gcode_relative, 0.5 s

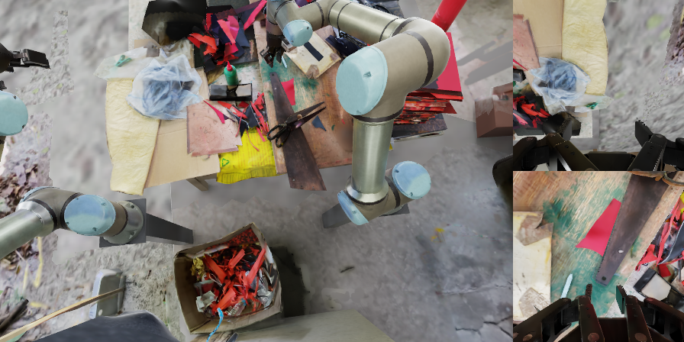R 560 -145 82, -5 2 -100, -55 84 4, 37. L 371 539 414, 45 2 -89, -2 100 2, 87. Camera -164 -9 1043, 28 -2 -96, -11 -99 -1

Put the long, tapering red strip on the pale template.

T1 G91 G1 X-67.7 Y124.5 Z0.7 A0.8 B0.6 C2.0 S34.9
